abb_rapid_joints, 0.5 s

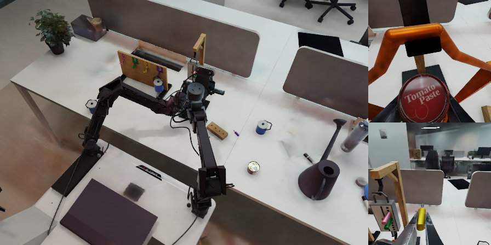R joints 39 71 67 5 31 -1, 384 -126 403, 99 12 -2, 12 -99 0, 10. L joints -44 117 74 14 -36 -16, 458 -8 116, 90 -9 -44, -11 -99 -2, 52. Camera -399 -448 1189, 53 30 -80, 49 -87 0
T_ROB_R: MoveAbsJ [38.8,70.6,66.7,5.1,30.9,-1.0], vmax, fine, tool0;
T_ROB_R: g_MoveTo 10.4;
T_ROB_L: MoveAbsJ [-44.3,116.9,74.2,13.7,-35.5,-15.7], vmax, fine, tool0;
T_ROB_L: g_MoveTo 51.8;

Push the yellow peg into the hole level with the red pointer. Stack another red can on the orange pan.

T_ROB_R: g_MoveTo 0.0;
T_ROB_L: MoveAbsJ [-44.4,118.7,72.9,16.8,-34.7,-15.2], vmax, fine, tool0;
T_ROB_L: g_MoveTo 10.4;
